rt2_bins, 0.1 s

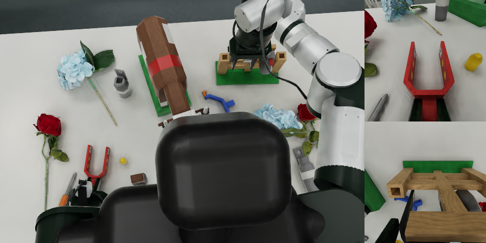R 462 -197 179, -9 1 -100, -6 -100 0, 76. L 147 298 18, 85 -16 -50, -19 -98 0, 16. Camera 60 26 1192, 22 -2 -98, -8 -100 0

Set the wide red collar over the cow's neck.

0 128 128 128 128 128 128 30 128 128 128 128 128 128 255
